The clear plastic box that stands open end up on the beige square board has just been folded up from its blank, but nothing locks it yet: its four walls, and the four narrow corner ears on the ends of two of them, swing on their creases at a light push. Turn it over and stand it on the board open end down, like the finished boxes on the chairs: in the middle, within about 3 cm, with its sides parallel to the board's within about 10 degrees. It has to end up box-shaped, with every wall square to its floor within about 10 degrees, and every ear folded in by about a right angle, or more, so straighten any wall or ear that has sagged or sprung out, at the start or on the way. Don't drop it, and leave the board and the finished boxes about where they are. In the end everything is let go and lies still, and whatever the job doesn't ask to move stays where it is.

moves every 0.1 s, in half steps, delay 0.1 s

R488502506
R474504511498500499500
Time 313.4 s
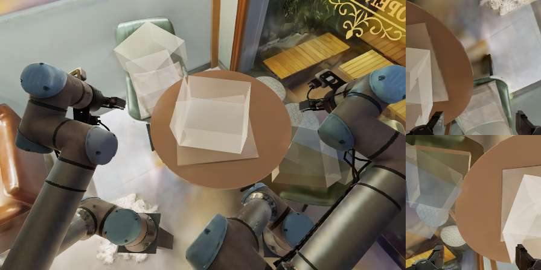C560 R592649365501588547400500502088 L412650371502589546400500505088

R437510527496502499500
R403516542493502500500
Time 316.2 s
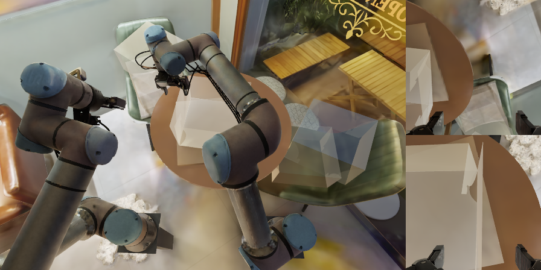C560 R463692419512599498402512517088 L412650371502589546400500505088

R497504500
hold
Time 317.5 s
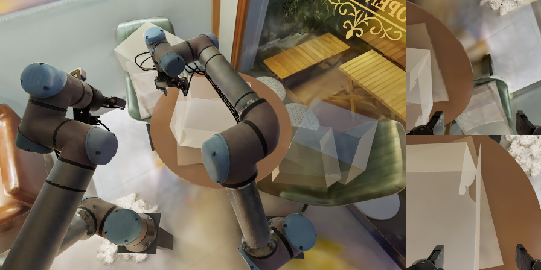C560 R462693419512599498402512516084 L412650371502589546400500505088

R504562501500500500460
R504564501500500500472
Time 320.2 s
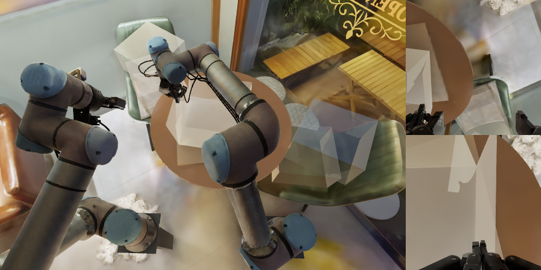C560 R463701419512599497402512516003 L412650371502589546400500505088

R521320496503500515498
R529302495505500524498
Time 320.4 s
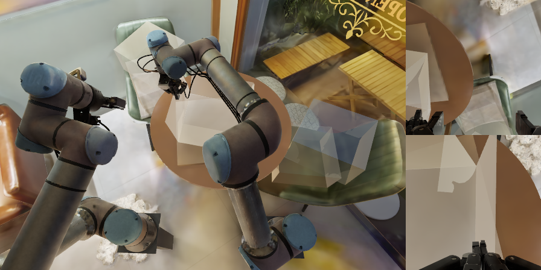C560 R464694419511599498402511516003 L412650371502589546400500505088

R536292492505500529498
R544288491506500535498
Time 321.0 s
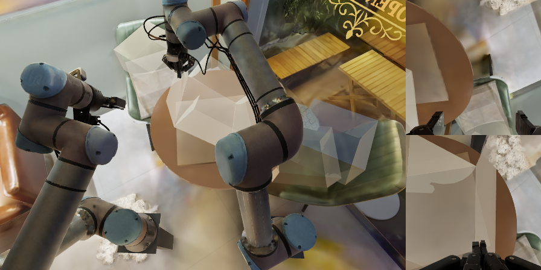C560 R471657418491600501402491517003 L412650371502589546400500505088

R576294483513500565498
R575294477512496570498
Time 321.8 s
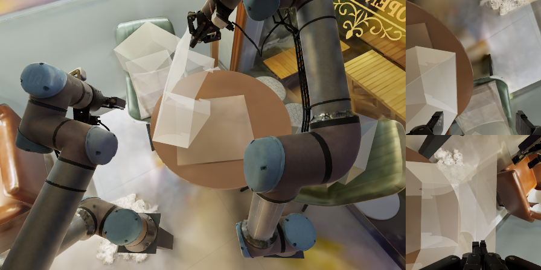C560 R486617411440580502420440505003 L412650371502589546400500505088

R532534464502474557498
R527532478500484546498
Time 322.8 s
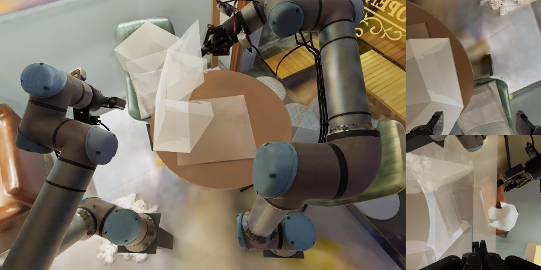C560 R491622406418557493443418496003 L412650371502589546400500505088

hold
hold
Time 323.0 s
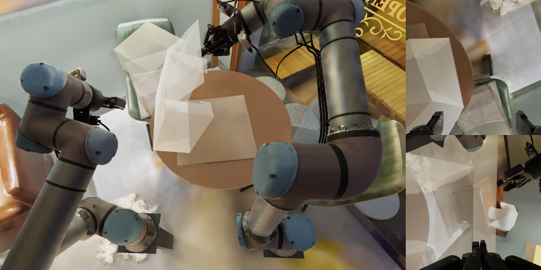C560 R491622405418557493443418496003 L412650371502589546400500505088

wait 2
R502512501500500503498
R503522502501500506498
R508538503500500510498
R509550504500500513498
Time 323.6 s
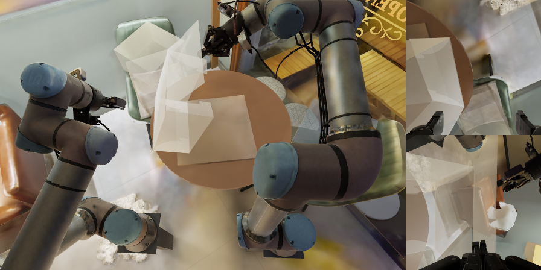C560 R492623405418556493444417496003 L412650371502589546400500505088

R510554503499500514498
R510554503499500514498
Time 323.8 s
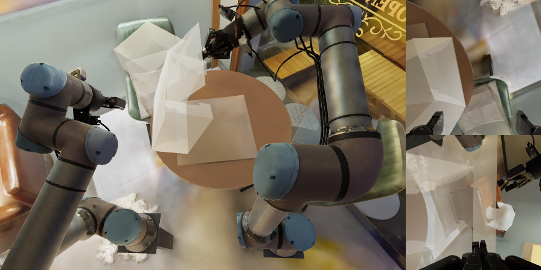C560 R492626406416554493446416496003 L412650371502589546400500505088

R512546504500500513498
R513538502499500512498
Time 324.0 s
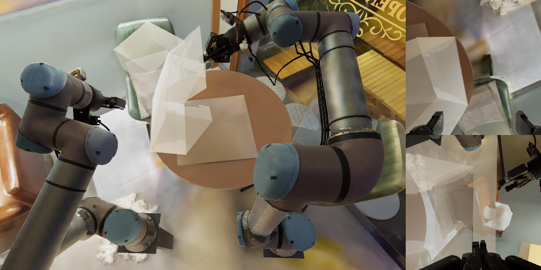C560 R493630406415552493449414496003 L412650371502589546400500505088

R519528502500500510498
R525520504500500507498
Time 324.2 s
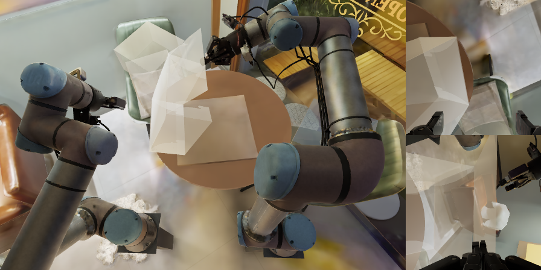C560 R493632406413549493451413496003 L412650371502589546400500505088

R533516503498500509498
R542514504498500509498
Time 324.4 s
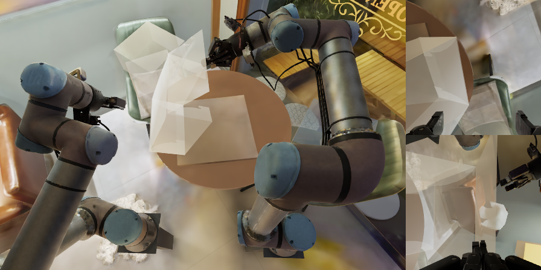C560 R495633406412548493453412496003 L412650371502589546400500505088

R554516506499500512498
R564520506499500512498
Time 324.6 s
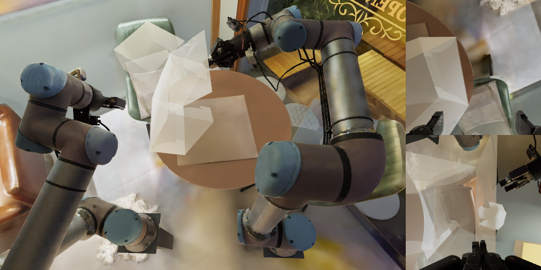C560 R497634406412546493454411496003 L412650371502589546400500505088

R575524507499500514498
R584528509498500516498
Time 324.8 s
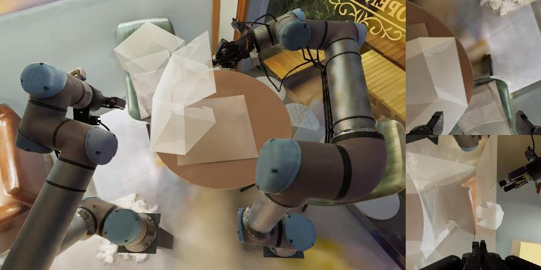C560 R501635406410544493456410496003 L412650371502589546400500505088

R594532509498500516498
R600536511497500518498
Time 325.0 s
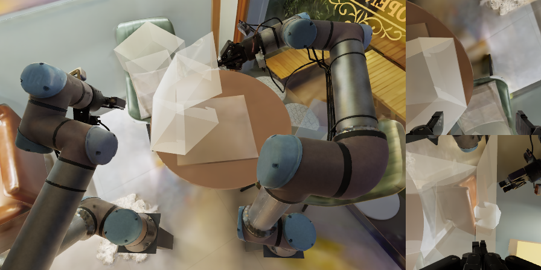C560 R506636407409541492459409496003 L412650371502589546400500505088

R610540511498500519498
R619542512497500520498
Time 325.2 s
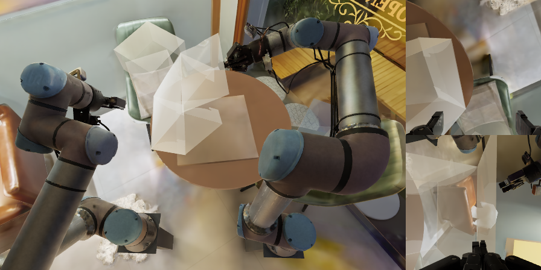C560 R511638407408538492462407497003 L412650371502589546400500505088

R629550513499500522498
R637554511499500522498
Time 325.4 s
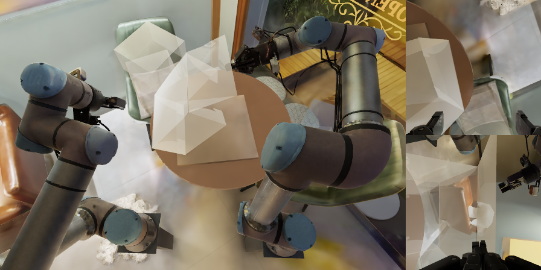C560 R517640408407535492465406497003 L412650371502589546400500505088

R642562512499500522498
R644566512499500522498
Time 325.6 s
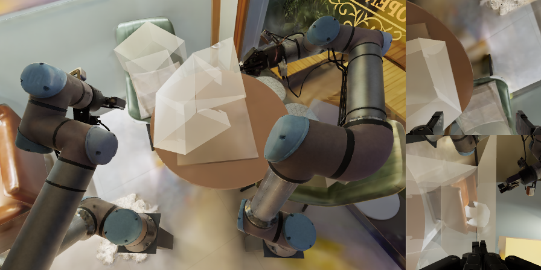C560 R526644409405530492471404498003 L412650371502589546400500505088

R644572512498500519498
R643578511498500519498
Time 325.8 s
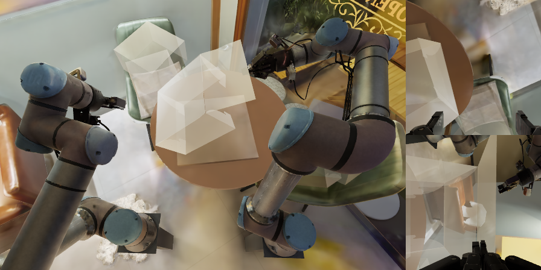C560 R535648410404525492475403498003 L412650371502589546400500505088

R640584511498500519498
R637588511498500516498
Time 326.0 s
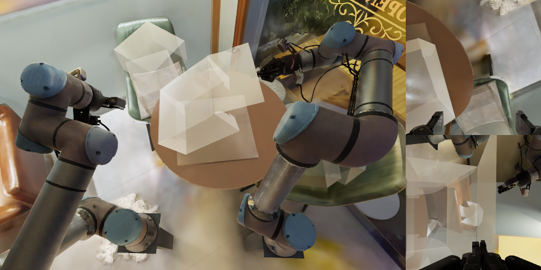C560 R544652410403522492478402498003 L412650371502589546400500505088

R633594511498500516498
R630598511499500514498
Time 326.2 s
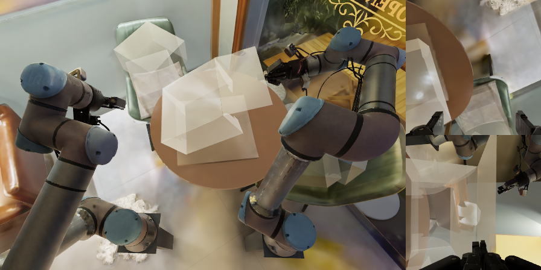C560 R552658411402518492482402499003 L412650371502589546400500505088

R626604510499500512498
R623608511499498512498
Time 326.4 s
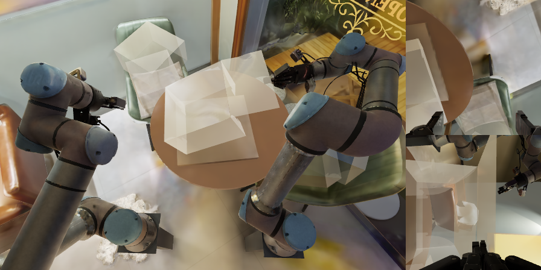C560 R560663412401515492485401499003 L412650371502589546400500505088

R617614508500498510498
R612618508498498509498
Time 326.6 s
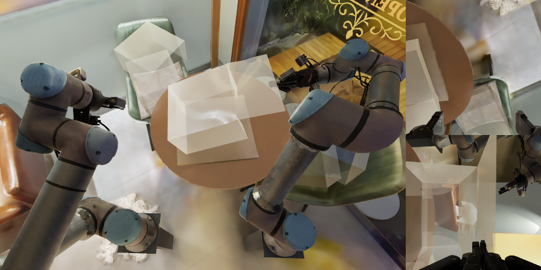C560 R565668412401513492487401499003 L412650371502589546400500505088

R600616508500500507498
R591612506
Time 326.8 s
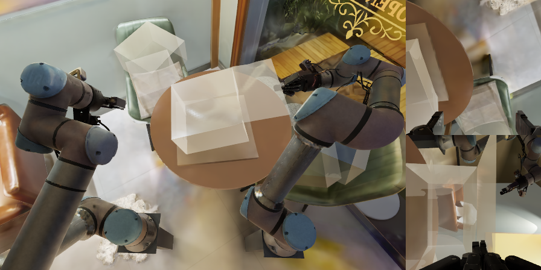C560 R574676413401511492489401499003 L412650371502589546400500505088

R575602507
R564592506
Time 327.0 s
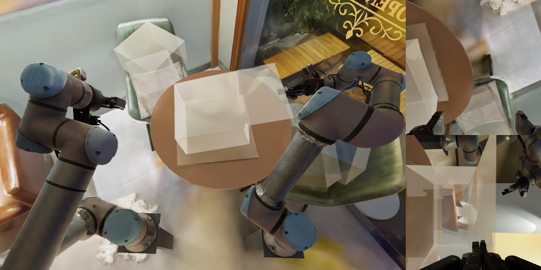C560 R579683413401510492490400499003 L412650371502589546400500505088

R549576505
R538562503
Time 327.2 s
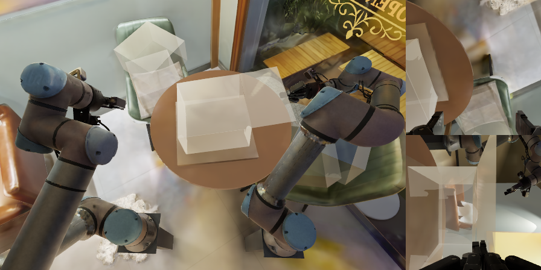C560 R583689414401509492491400499003 L412650371502589546400500505088

R526542502
R516526502
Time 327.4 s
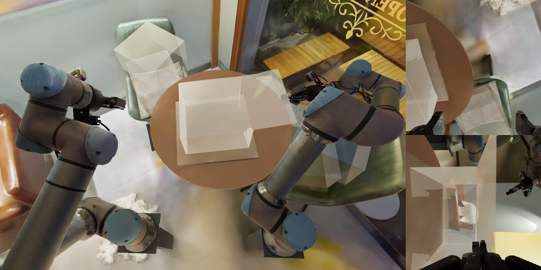C560 R586692414401509492491400499003 L412650371502589546400500505088

R510516500
R506508499
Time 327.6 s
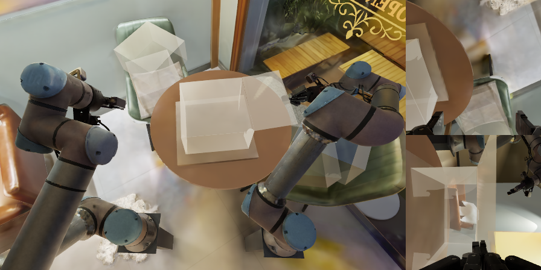C560 R587694414401509492491400499003 L412650371502589546400500505088

R504506501
R503504500
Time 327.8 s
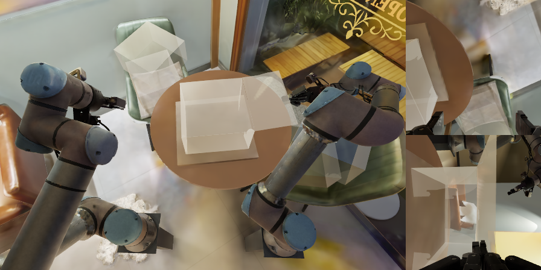C560 R587694414401509492491400499003 L412650371502589546400500505088

R502504501
hold
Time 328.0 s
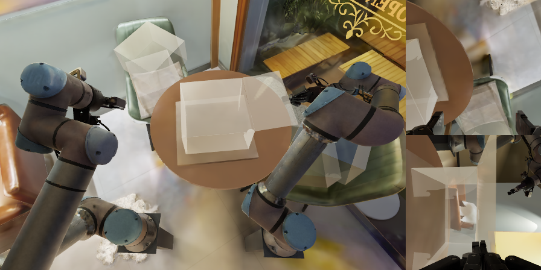C560 R587695414401509492491400499003 L412650371502589546400500505088

hold
hold
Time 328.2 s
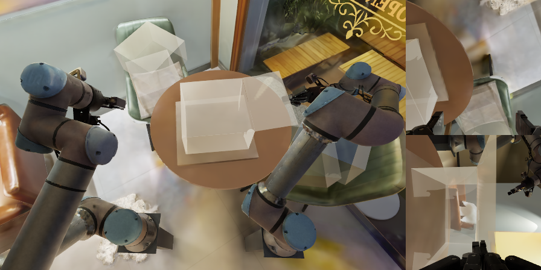C560 R587695414401509492491400499003 L412650371502589546400500505088

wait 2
R503500500500500500528 L508508506498496499500
R507500500500500500528 L515514514498492499500
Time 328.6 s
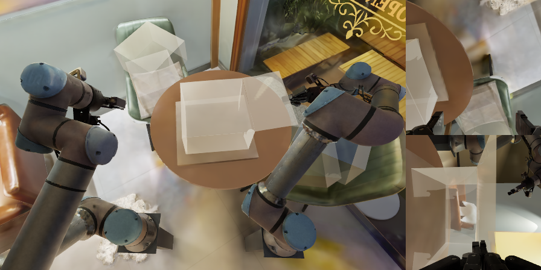C560 R587695414401509492491400499003 L412650371502589546400500505088

R514500501500500500528 L536536535495480496500
R524498501500500500528 L556556552495470494500
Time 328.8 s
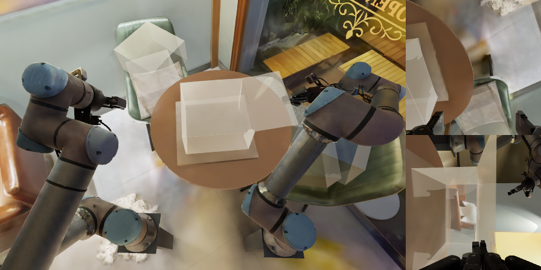C560 R588695414401509492491400499006 L412650371502589546400501503088

R536496502499500502521 L582586577492452491500
R546496502499500502506 L603608593488438489500
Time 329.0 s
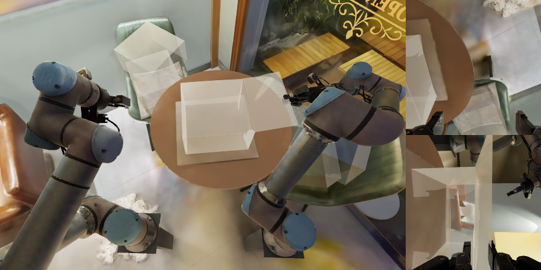C560 R589695414401509492491400499027 L415653374500589545400502498088

R558490504 L615628603485424486500
R566484505 L623642606485414483500
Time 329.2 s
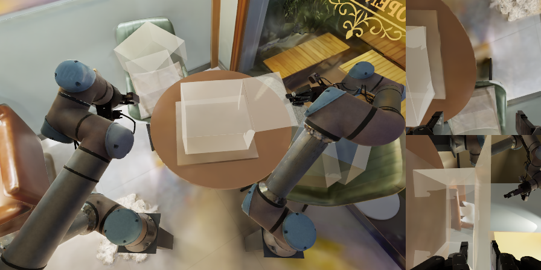C560 R591695414401509492491400499031 L421659380497590543401504486088

R564468506500500493500 L619646601483408482500
R558454504501500488500 L615646593482404481500
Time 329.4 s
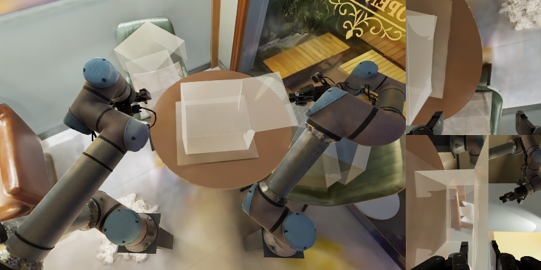C560 R595694415401509492491400499030 L428667386493592539405506468088

R529440502502500474500 L607640581482402481500
R501432498502500464500 L598632572482402481500
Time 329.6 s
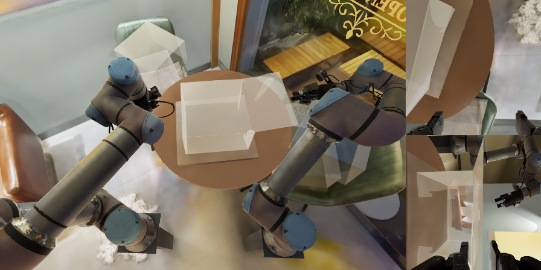C560 R599692415401511492489401499030 L435676392490594533414508450088

R461432498505500451500 L590622561482400481500
R428438495506500442500 L582614550482400481500
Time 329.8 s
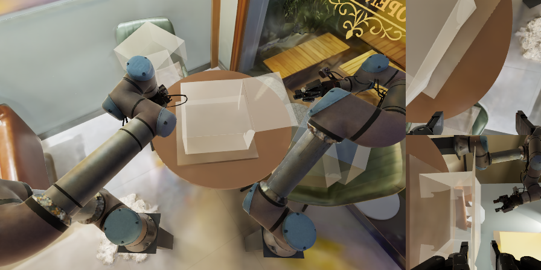C560 R600688415402518492482402499030 L441684396487595527426509433088

R398464492506500436500 L577602541482400481500
R379486491505500434500 L573592533481400483500
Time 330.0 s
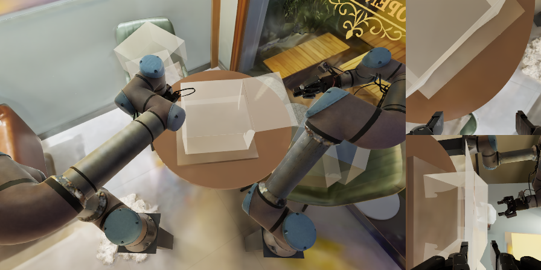C560 R596685415405529492471404498030 L446691400486597521442509419088

R377524489506500439500 L567578524481404483500
R382556490505500444500 L564566518481406483500
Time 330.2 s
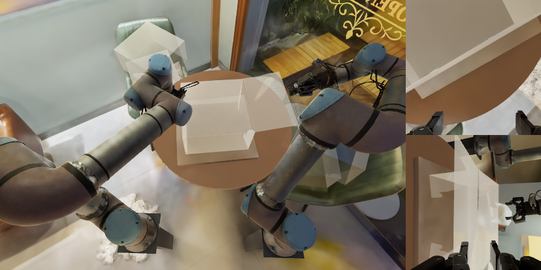C560 R589683415410542492458409497030 L451697402487598514461508408088

R410590492506500456500 L556550512482416484500
R436614494504502468500 L551538509485426486500
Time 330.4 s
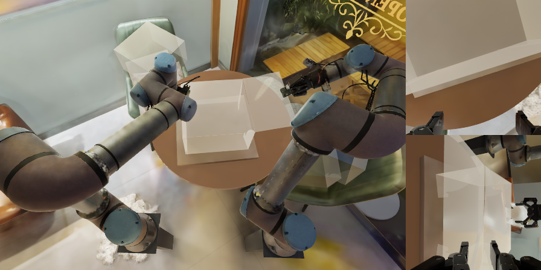C560 R582686414415553492448415496030 L455701403488599508480505402088

R458632496502502474500 L547526508490446490500
R470642497503502477500 L544518506493462492500
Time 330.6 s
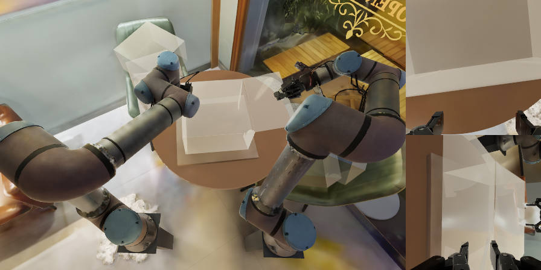C560 R578693414420559493441419495030 L458703404490599503496502400088

R465644496502500474500 L539512505495478496500
R456644494502500471500 L538506503497488498500
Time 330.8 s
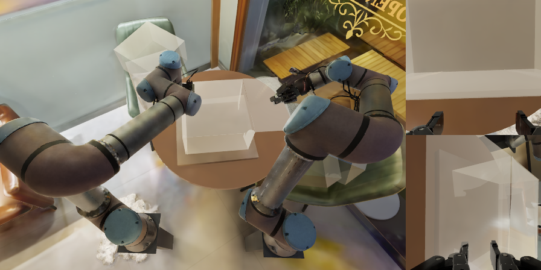C560 R576701414423563493437422495030 L460704404492600500505501400088

R442636494502500471500 L528504503
R429628491502500474500 L519502502
